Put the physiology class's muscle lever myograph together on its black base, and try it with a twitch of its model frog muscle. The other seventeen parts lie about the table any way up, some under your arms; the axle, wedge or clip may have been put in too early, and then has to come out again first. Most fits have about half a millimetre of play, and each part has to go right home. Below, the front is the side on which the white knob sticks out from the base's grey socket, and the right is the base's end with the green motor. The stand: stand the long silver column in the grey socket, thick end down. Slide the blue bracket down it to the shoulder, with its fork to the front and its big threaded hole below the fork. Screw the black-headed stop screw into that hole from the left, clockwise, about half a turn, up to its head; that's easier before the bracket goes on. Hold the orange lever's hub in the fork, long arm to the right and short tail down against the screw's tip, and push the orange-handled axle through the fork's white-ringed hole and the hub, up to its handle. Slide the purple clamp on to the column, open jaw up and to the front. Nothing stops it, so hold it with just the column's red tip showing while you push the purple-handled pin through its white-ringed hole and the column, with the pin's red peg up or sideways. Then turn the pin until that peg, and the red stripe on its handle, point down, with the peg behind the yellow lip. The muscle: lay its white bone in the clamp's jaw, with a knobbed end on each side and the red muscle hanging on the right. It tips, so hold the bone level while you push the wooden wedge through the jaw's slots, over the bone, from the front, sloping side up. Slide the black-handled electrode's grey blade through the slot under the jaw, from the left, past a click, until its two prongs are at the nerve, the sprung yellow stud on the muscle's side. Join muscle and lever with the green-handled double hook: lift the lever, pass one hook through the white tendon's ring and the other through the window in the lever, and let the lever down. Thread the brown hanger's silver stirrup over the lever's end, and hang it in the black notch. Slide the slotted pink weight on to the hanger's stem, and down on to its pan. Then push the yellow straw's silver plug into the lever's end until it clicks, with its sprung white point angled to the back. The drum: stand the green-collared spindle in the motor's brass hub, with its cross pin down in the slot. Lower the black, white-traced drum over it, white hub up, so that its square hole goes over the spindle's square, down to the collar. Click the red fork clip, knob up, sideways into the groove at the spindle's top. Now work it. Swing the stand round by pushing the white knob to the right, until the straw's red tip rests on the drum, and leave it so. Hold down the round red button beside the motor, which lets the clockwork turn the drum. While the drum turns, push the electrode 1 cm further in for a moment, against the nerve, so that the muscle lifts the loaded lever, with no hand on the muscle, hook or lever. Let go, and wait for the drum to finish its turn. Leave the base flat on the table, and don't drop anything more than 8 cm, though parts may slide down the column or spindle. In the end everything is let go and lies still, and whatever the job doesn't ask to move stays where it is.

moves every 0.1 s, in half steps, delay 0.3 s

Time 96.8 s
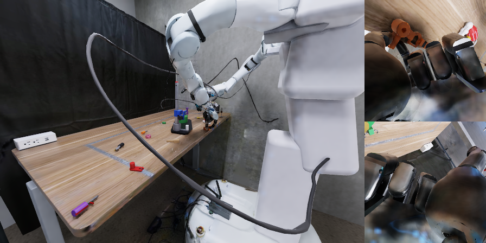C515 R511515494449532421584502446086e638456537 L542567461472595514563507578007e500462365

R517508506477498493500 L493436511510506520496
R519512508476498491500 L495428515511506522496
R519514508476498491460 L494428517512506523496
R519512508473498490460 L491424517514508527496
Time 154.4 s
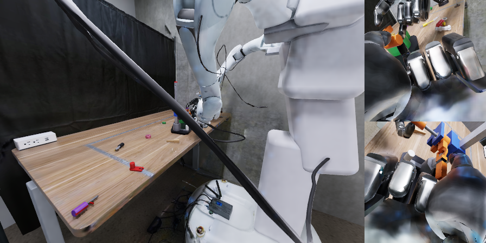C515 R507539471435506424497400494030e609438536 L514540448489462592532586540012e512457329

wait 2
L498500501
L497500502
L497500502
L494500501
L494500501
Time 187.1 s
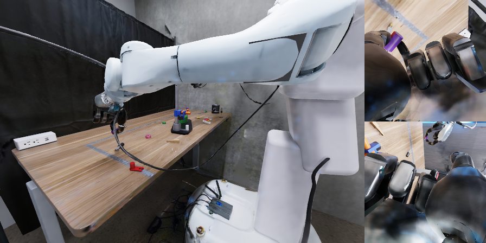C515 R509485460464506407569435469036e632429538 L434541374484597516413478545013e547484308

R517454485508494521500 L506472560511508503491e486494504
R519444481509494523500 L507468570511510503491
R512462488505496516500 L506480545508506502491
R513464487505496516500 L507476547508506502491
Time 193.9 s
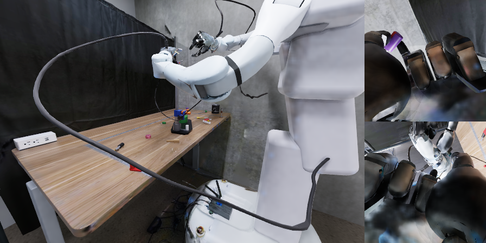C515 R512452468421560489534558574035e645409532 L488464481514548587464421549012e523496346

R472516524511506503500
R477516516507504500500
R480512514505504501500
R484510512
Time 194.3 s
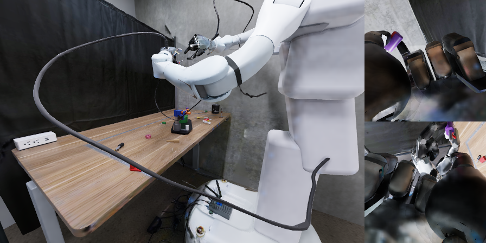C515 R505455475418558502537550578035e642406532 L488464481514548587464421549012e523496346

R487508510503502501500
R489506509505502501500
R488506507
R488508507503502501500
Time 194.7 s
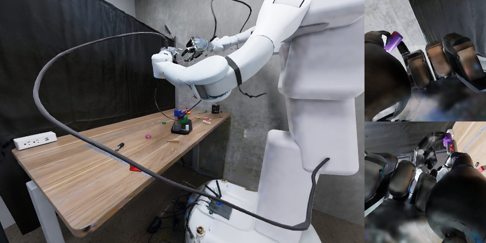C515 R501457478418557505538548579035e639405532 L488464481514548587464421549012e523496346

R490506506
R495504503
hold
hold
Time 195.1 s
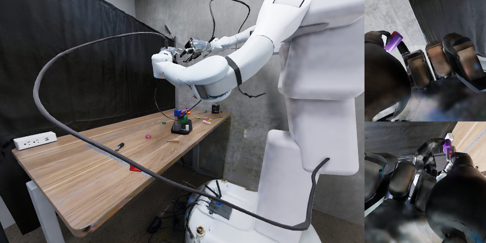C515 R499458479418556507539547579035e637405532 L488464481514548587464421549012e523496346

hold
R488506507499488498500
R476512514496476498500
R479512520498484497500
R480514514499492498500
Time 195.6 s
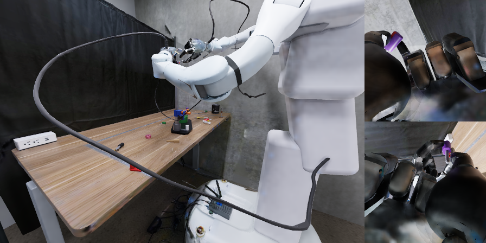C515 R499458479417556504536547581035e635405532 L488464481514548587464421549012e523496346

R481514504497492499500
R480516505497492499500
R487510505
R490508503
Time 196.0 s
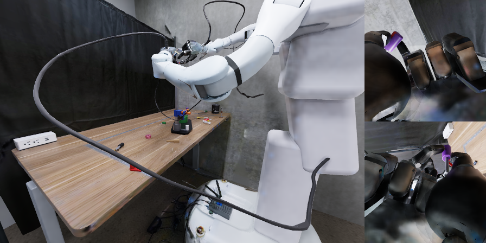C515 R494460481418557495528548583035e628404532 L488464481514548587464421549012e523496346

R490508499
R489510497
R487508498
R488508500
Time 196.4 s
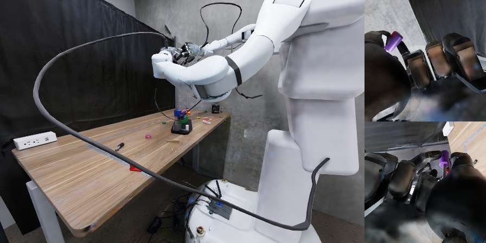C515 R492462482418557493527548583035e623405532 L488464481514548587464421549012e523496346

R493506500
R497502499
hold
hold
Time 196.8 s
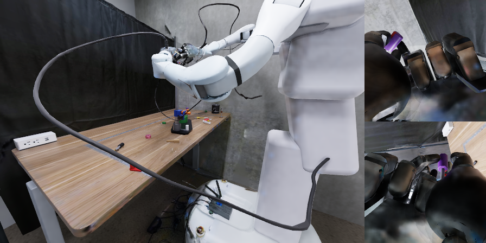C515 R490464482418557493527548583035e621405531 L488464481514548587464421549012e523496346

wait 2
R500500500500500500466
R500500500500500500466
R500500500500500500490
R500500500500500500490
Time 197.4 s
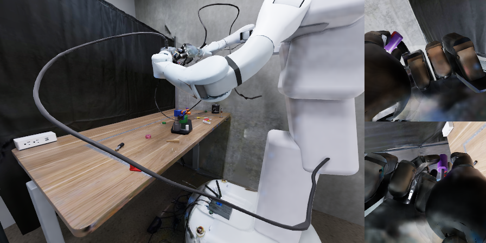C515 R490464482418557493527548583013e621405531 L488464481514547587464421549012e523496346

R500500500500500500490
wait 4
L500500500500500500521
L500500500500500500521
L500500500500500500514
hold
hold
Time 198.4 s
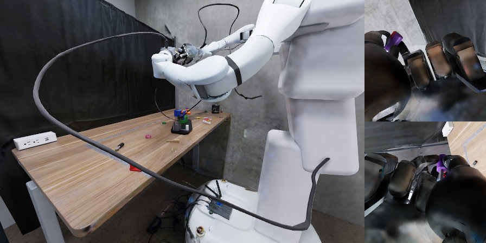C515 R490464481418557493527548583013e621405531 L488465481514548587464421549026e523496346

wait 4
L497490483
L495482468
L492478463
L495482468
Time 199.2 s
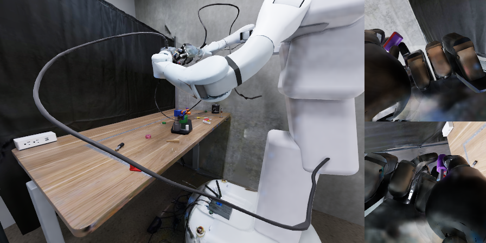C515 R490464481418557493527548583013e621405531 L488464480514548587464421549027e523495345

L496486474
L498492485
L497492488
L497492488
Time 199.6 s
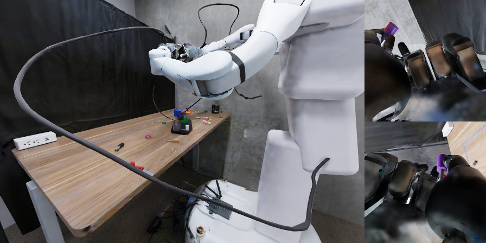C515 R490464481418557493527548583013e621405531 L487461473514547587464421549027e523494341

L496490486
L498492485
L498492485
L497492488
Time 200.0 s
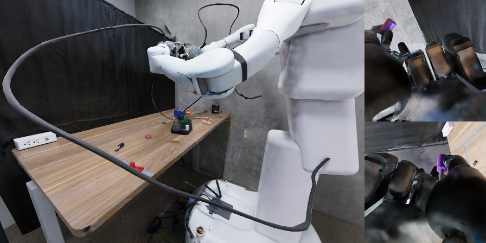C515 R490464481418557493527548583013e621405531 L486459471514547587464421549027e523493340

L498494492
L500498496
hold
hold
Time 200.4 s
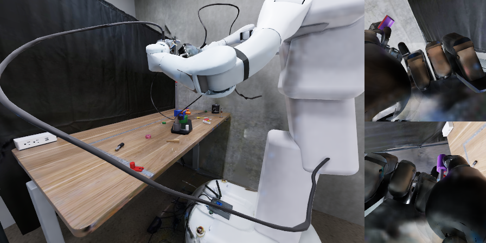C515 R490464481418557493527548583013e621405531 L486458469514547587464421549027e523492338

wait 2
R510496501508502505490 L492470510493498500500
R518490503516504511490 L482444520486496497500
R526488501520504514490 L479424524485496498500
R521492499512502509490 L487450517488498500500
R523490500516502511490 L488452519482498497500
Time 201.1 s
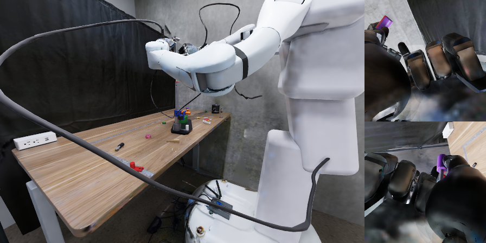C515 R491463482416554498526545585013e624405532 L484453470513552585462424552027e521489339

R528488504525504518490 L482446525472496491500
R525490499518504515490 L487446517479496496500
R525490499519504516490 L497470511476498496505
R528488504527506521490 L502496508466500490505
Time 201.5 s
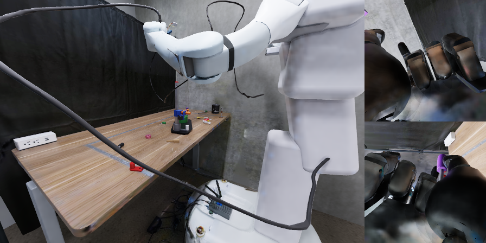C515 R496460483411545507525535590013e632405532 L480443474514563576457435562027e513481342

R532486499530506522490e557536505 L512510500463500489500
R529488499530506522490e554544508 L516528492465502488500
R524490497527504521490 L523554496470502490500
R521492497525504518490 L523564500477502493500e498488492
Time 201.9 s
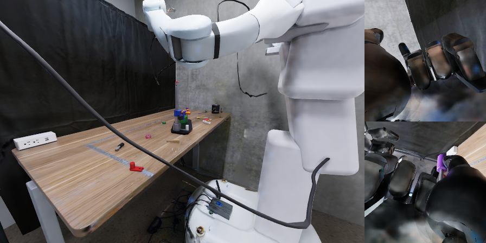C515 R501458484406528519525520595013e642409532 L481442475519578559453454575031e507471346

R518496499520504514490 L523560503483502494500e501494490
R516496500522504517490e527534502 L513534502491502496500
R517496501527506521490e527542502 L505510501
R518498499530506522490
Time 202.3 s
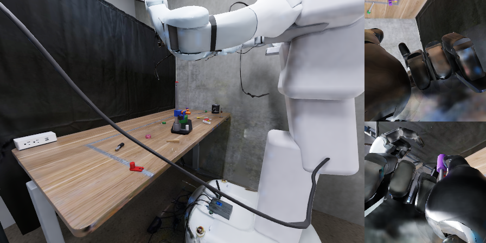C515 R504456484404514524526508596013e648415533 L485452474523585548452468581031e506468346

R516498495530506522490
R511500498530506522490
R511502498530506522490
R508506498530506522490
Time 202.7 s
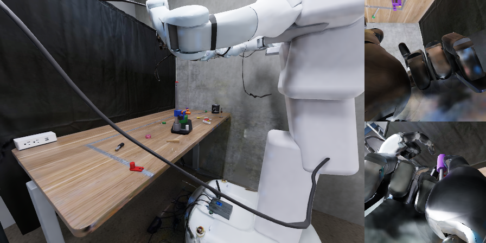C515 R507454485405492530530492595013e652420533 L486453474524585547452469582031e506468345

R505508497530506522490
R502512496530506519490
R500510496531506521490
R497508495531506521490
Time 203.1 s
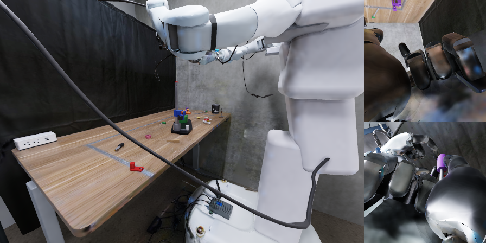C515 R508454485409470530537478590013e650421534 L486453474524585547452469582031e506468345

R494510494530506522490
R491510493530506522490
R490514495530506522490e436514510
R486514497532506523490e430514507
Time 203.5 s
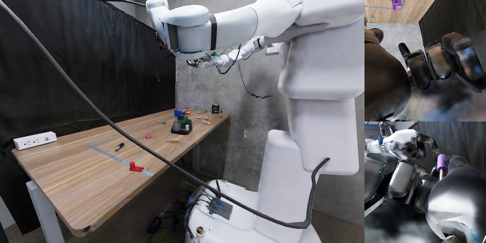C515 R508455485419447524547464581013e639421536 L486453474524585547452469582031e506468345

R484516496532506523490
R481516495532506523490
R478516495531506524490
R476516496531506524490e398502482
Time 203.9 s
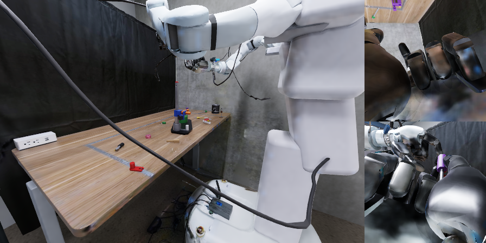C515 R505456484428432515556457571013e627422537 L486453474524585547452469582031e506468345

R474518495531506524490e396500474
R471520494532506523490
R468524498531508521490
R468518493530508522490e428532473
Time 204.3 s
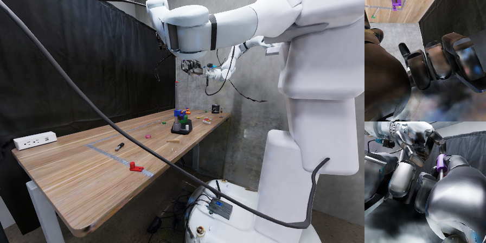C515 R501458483442419502567453558013e610425535 L486453474524585547452469582031e506468345

R473516493526506520490e436526471
R477514493521504515490
R481512500516504511490
R485508498513502511490
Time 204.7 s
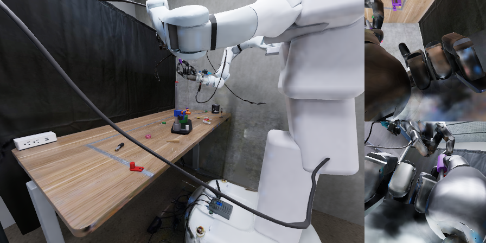C515 R495462482454412487576453545013e596429530 L486453474524585547452469582031e506468345

R486506497511502510490
R486506497510502508490
R488506496510502508490
R489504497511502510490
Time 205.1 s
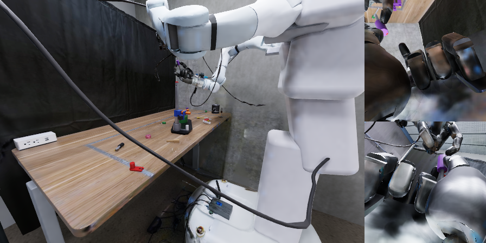C515 R491465482459411480580455539013e590434527 L486453474524585547452469582031e506468345

R495502499506500506490e484502489
Re490496492
hold
hold
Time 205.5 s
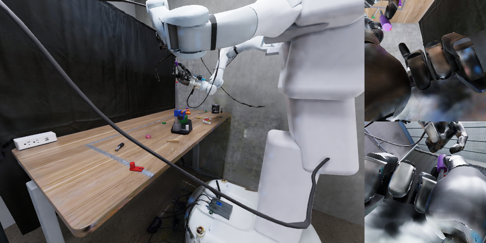C515 R489466482463410475583457536013e587436526 L486453474524585547452469582031e506468345

hold
L502512503497500499500
L503524510493500497500
L502520508
L503518510
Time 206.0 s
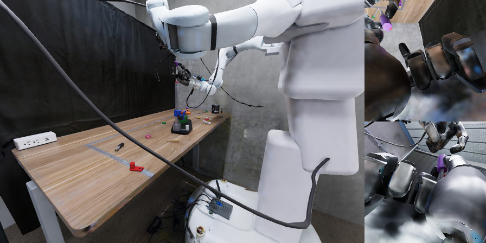C515 R489466482463410475583456536013e587436525 L486454474525585546452469582031e506468346

L503518510
L506522510
L506514506
L506510506
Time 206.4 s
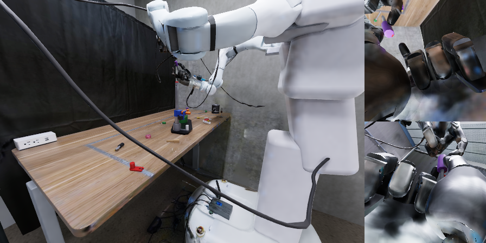C515 R489465482464410475583456536013e587436525 L486458476525586544451472583031e506468346

L505510509
L506514510
L505516509
L506512506
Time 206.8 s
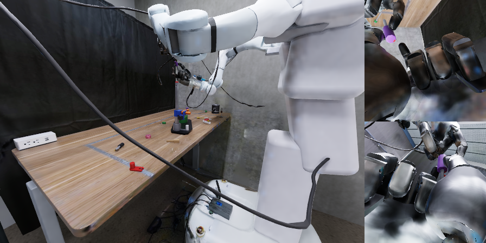C515 R489465482464410475583457536013e587436525 L487460477525586544452472583031e506470346

L505508504
L502502503
hold
hold
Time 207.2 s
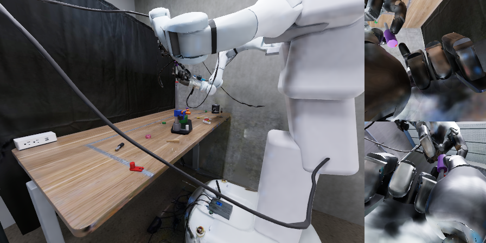C515 R489465482464410475583457536013e587436525 L488462478526586544452472583031e507471347

hold
L501500502500500500468
L501500502500500500468
L500502500500500500490
L500502500500500500491
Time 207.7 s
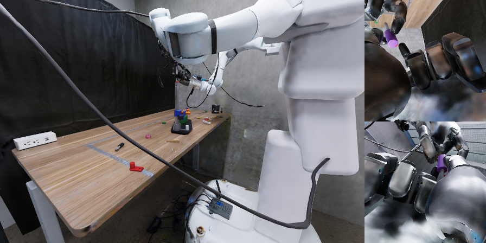C515 R489465481464410475583457536013e587436525 L488462478526586544452472583013e507471347

L500500500500500500491
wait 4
R500500500500500500520
R500500500500500500520
R500500500500500500515
hold
hold
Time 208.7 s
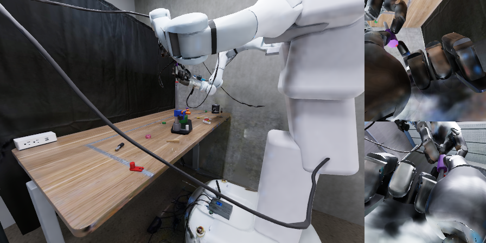C515 R489465481464410475583457536026e587436525 L488462478526586544452472583012e507471347

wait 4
R507518503
R512534509
R514544512
R513538511
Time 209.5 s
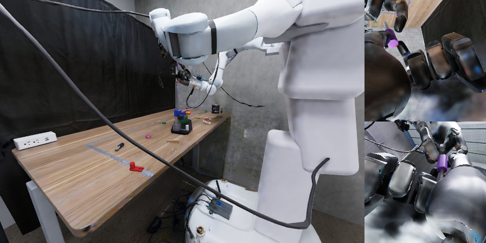C515 R490466482464410475583457536028e587437525 L488462478526586544452472583012e507471347

R511530507
R508518505
R505516504
R505514504
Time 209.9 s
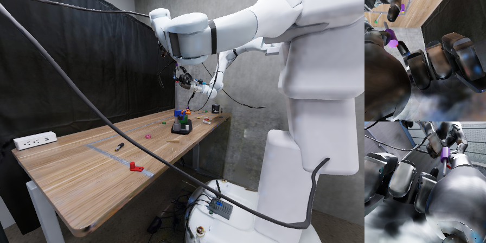C515 R492473483464410475583457536028e587441525 L488462478526586544452472583012e507471347

R505518504
R507516503
R508518505
R508516505
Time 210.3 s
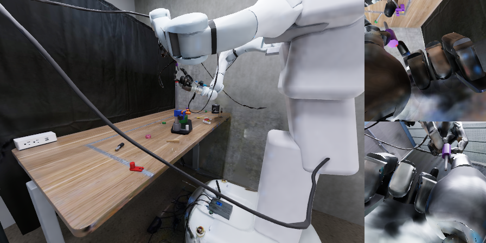C515 R493475484464410475583457536028e587443525 L488462478526586544452472583012e507471347

R504512502
R500506500
hold
hold
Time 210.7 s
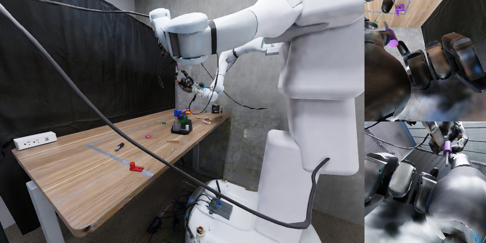C515 R494477485464410475583457536028e587444525 L488462478526586544452472583012e507471347

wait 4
R503518524486504499500
R506536548472508500500
R506532541478508499500
R503530540477508500500
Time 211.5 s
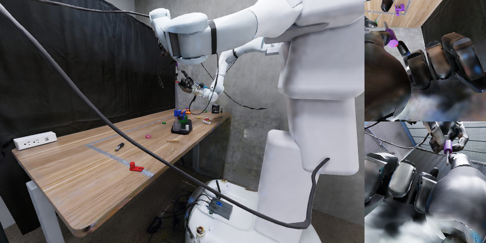C515 R495480488464409481583459537028e589448526 L488462478526586544452472583012e507471347

R504532549469510500500
R505530539478508499500
R505530539477506500540
R503534552471508501540
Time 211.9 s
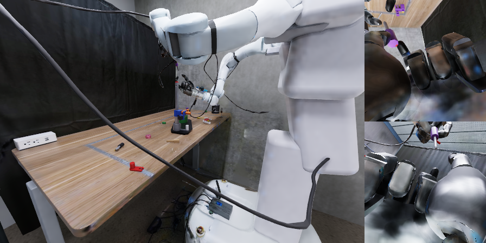C515 R495486495463407498585465539028e592456527 L488462478526586544452472583012e507471347

R505530539478508499539
R505530539477508500522
R505534551469508502510
R504530542478508499500
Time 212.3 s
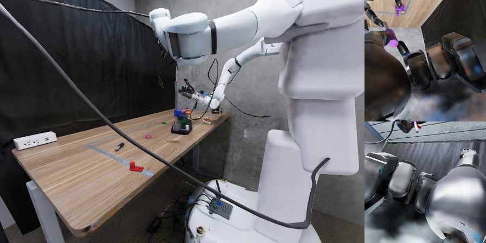C515 R496492503462408514587471540075e597465527 L488462478526586544452472583012e507471347

R504530542478508499500
R505534551469508500500
R506530541477508500500
R506528541477508500500
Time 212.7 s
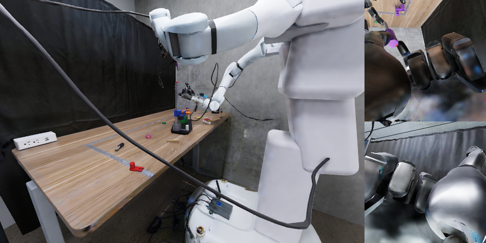C515 R497497511464412531589478541085e601471527 L488462478526586544452472583012e507471347

R505534551471508501500
R506528541479508501500e526528496
R506528541478508499500e528530497
R506536552469510500500
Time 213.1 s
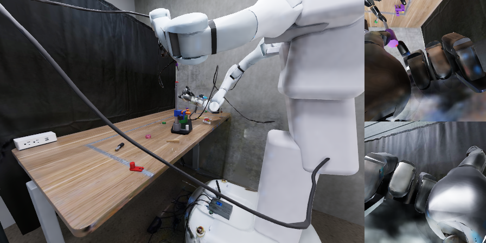C515 R498504520466420550591486540085e604475526 L488462478526586544452472583012e507471347

R503526540477506500500
R503528540478506499500
R506538552469510500500e527526495
R505528539479508501500e529528494
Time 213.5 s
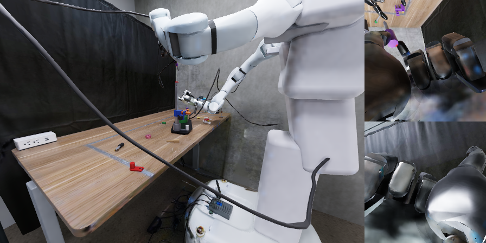C515 R499510528469429563592493537085e608480525 L488462478526586544452472583012e507471347

R507528543478508502500
R506536552469508500500
R506526541478506499500
R505526539479506501500e523518496
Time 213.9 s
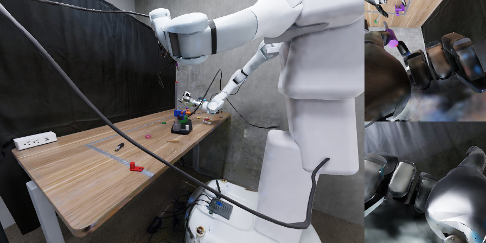C515 R499516536472441576594499534085e612484524 L488462478526586544452472583012e507471347

R505538551469508500500e526522493
R508528544478510499500
R507524543479508501500
R504536549469508500500
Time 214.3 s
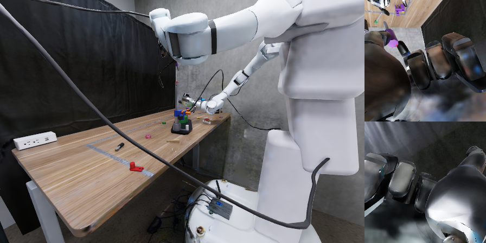C515 R500523545475457587596504529085e614486524 L488462478526586544452472583012e507471347

R506526541478506499500
R505522539479508501500e515508498
R506536548471508501500e517510497
R509528541478508502500
